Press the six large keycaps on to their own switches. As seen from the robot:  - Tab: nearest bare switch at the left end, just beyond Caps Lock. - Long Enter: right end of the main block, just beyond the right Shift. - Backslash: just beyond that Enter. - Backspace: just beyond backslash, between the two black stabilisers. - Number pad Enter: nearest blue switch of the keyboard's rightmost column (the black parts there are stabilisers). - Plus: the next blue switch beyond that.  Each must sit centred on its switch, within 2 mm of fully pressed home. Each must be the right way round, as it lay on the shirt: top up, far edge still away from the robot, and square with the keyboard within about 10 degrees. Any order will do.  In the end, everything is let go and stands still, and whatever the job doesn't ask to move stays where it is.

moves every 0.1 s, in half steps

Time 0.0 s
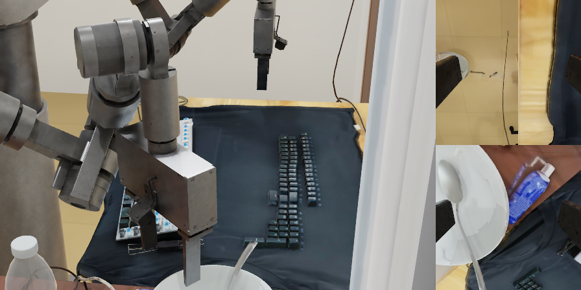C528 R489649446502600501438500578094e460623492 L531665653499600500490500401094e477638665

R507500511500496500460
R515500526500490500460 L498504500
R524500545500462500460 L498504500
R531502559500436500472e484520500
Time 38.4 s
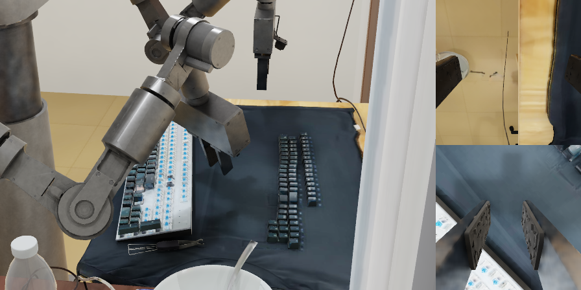C528 R509661536520591537574510434027e459633455 L531665653499600500490500401094e477638665

R611504486512442484500e518476466
R611502486512442484500e525472489
R608504491514442486500
R608506495514442484500
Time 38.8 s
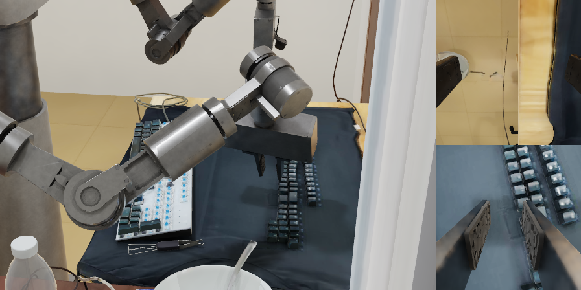C528 R533663533511585552597503475027e465626451 L531665653499600500490500401094e477638665

R576512499511458489500
R543518505507474493500e521478540
R517522506504486498500e502502536
R499522508
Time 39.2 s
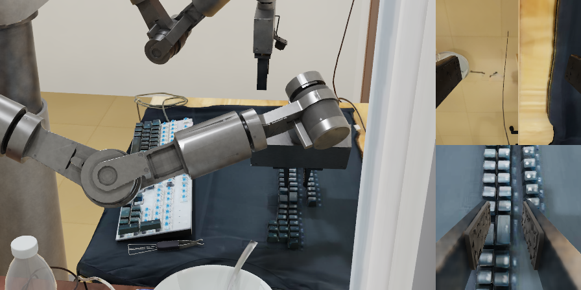C528 R541667533505582557600499493027e469621456 L531665653499600500490500401094e477638665

R497516504
R498510502
R500504502
Re497504510
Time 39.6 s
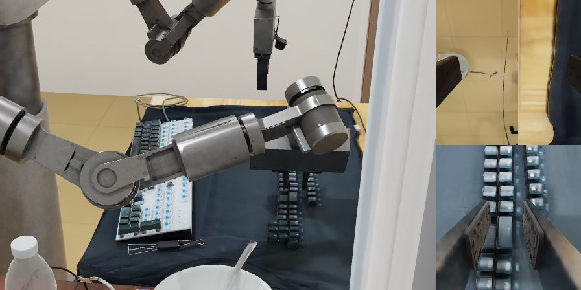C528 R541668534505582557600499493027e469622457 L531665653499600500490500401094e477638665

Re497504508
hold
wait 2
R498504502
R499510504
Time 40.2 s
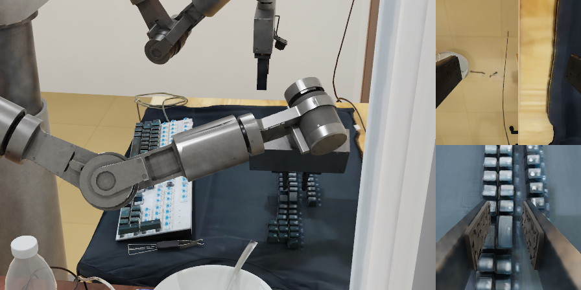C528 R541669534505582557600500493027e468623458 L531665653499600500490500401094e477638665

R499512506
R499510504
R499508504
R498508502e492508517
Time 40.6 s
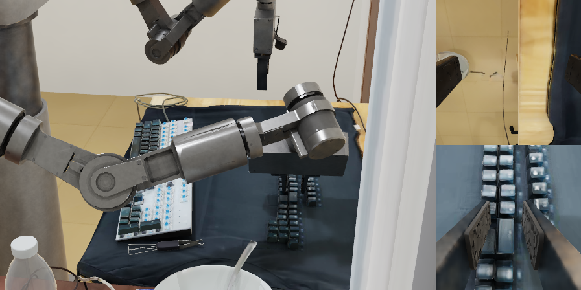C528 R540671535505582557600499493027e468623459 L531665653499600500490500401094e477638665

R498506502e492508519
R499504504
R500502502500500500495
R500500500500500500495
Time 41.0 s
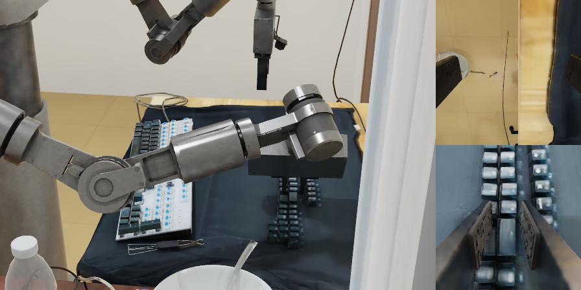C528 R540672535504582557600500493023e467624461 L531665653499600500490500401094e477638665

R500500500500500500494
R500500500500500500494
R500500500500500500494
R500500500500500500494
